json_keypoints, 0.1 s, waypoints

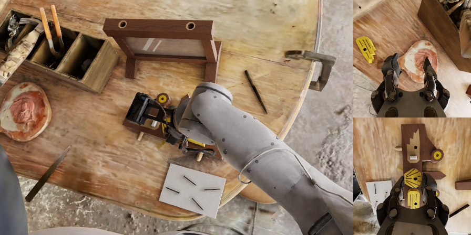R 381 103 62, 6 53 -84, 99 -11 0, 45. L 300 645 98, 68 32 -66, 60 -76 24, 61. Camera 179 -161 851, 26 30 -92, 27 -94 -23
{"right": {"points": [373.9, 39.1, 162.9, 349.0, 106.8, 61.7, 413.5, 99.6, 61.8]}, "left": {"points": [219.0, 606.4, 177.6, 324.3, 614.6, 107.8, 275.8, 675.8, 88.2]}}

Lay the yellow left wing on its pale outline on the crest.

{"right": {"points": [375.0, 38.9, 163.3, 371.7, 104.2, 62.1, 391.5, 101.9, 62.0]}, "left": {"points": [220.2, 627.9, 176.2, 321.1, 643.2, 101.0, 266.6, 701.8, 84.2]}}
